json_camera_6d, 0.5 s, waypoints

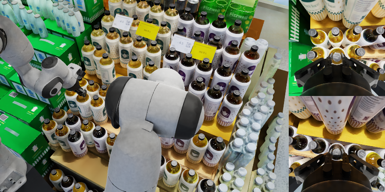R 125 126 1154, 10 37 92, 95 24 -20, 28. L -348 -14 1272, 16 39 91, 87 38 -32, 28. Camera 996, 1 -65 -76
{"right": {"position": [0.125, 0.126, 1.154], "rotation": [0.295, -0.897, 0.328, 0.950, 0.239, -0.201], "gripper": 0.028}, "left": {"position": [-0.348, -0.014, 1.272], "rotation": [0.471, -0.837, 0.279, 0.867, 0.381, -0.321], "gripper": 0.028}}

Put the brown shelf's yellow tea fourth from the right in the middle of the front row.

{"right": {"position": [0.126, 0.130, 1.158], "rotation": [0.295, -0.898, 0.326, 0.950, 0.240, -0.201], "gripper": 0.000}, "left": {"position": [-0.347, -0.012, 1.278], "rotation": [0.469, -0.839, 0.276, 0.868, 0.381, -0.318], "gripper": 0.000}}
